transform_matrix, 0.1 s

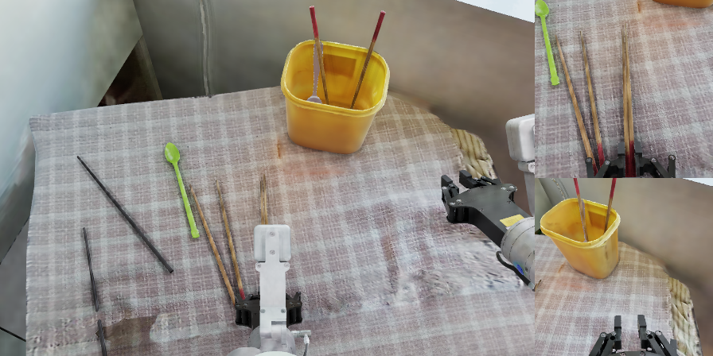R 437 -239 159, 81 15 -57, 15 -99 -4, 19. L 362 20 24, 64 -6 -77, -10 -99 -1, 11. Camera 140 52 853, 44 -6 -90, -14 -99 0
right matrix: 0.570 0.154 0.807 0.437 0.058 -0.987 0.147 -0.239 0.819 -0.037 -0.572 0.159; gripper: 0.019
left matrix: 0.763 -0.104 0.638 0.362 -0.087 -0.995 -0.058 0.020 0.641 -0.012 -0.767 0.024; gripper: 0.011

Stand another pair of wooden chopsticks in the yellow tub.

right matrix: 0.571 0.155 0.806 0.437 0.059 -0.987 0.148 -0.239 0.819 -0.037 -0.573 0.159; gripper: 0.020
left matrix: 0.619 -0.183 0.764 0.381 -0.175 -0.980 -0.094 0.027 0.766 -0.075 -0.638 0.061; gripper: 0.000
